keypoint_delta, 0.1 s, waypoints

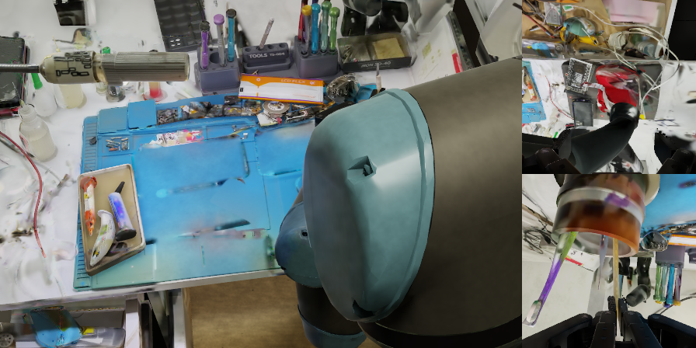R 125 689 623, 31 29 90, -95 14 28, 5. L -569 430 307, -5 88 47, -99 1 -12, 87. Camera 845, -3 80 59, 100 4 0

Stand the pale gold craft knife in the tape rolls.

R500515501495502500504500497 L500500500496500499504500501
